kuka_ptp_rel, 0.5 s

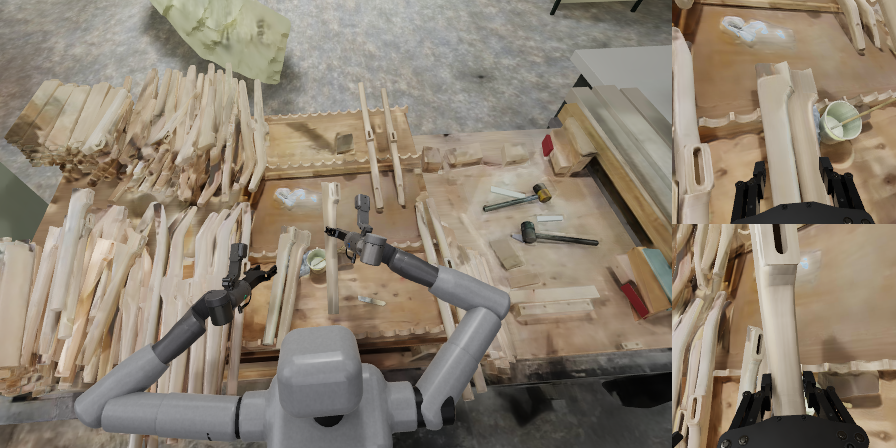R joints 93 45 -83 -106 148 11 -55, 545 -36 221, 67 39 -63, 7 -88 -47, 31. L joints -77 83 73 -133 -128 24 39, 443 190 167, 74 -34 -58, -21 -93 29, 54. Camera -95 -15 1206, 56 -3 -83, -5 -100 0

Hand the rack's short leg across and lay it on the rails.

R: PTP_REL {A1 -9.81, A2 -27.28, A3 9.41, A4 17.90, A5 -4.55, A6 -13.37, A7 -10.96}
R: GRIP(0.0)
L: PTP_REL {A1 8.65, A2 -16.17, A3 -25.75, A4 7.54, A5 -12.65, A6 20.76, A7 24.70}
L: GRIP(58.8)
